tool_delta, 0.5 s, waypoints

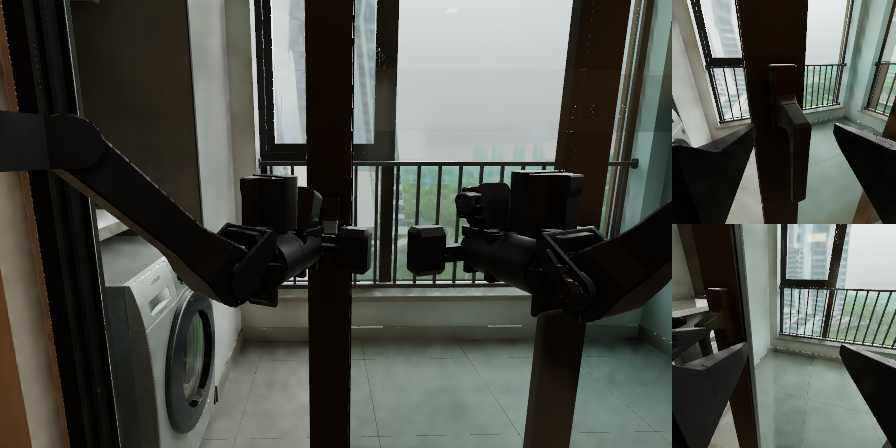R 162 134 565, -29 3 96, 96 0 29, 86. L -20 145 604, 32 5 95, 95 2 -32, 72. Camera 365, 0 20 98, 100 0 0

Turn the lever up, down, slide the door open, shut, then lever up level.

R500507498499500500500 L501499510500500500484
